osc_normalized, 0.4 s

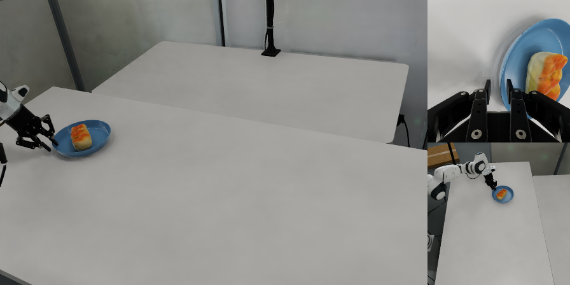R 599 478 30, 33 -27 -90, 75 -51 43, 28. Camera -23 -612 761, 67 47 -57, 52 -85 -10

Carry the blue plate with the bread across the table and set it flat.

[0.009, -0.005, -0.027, 0.001, -0.008, 0.008, 0.75]
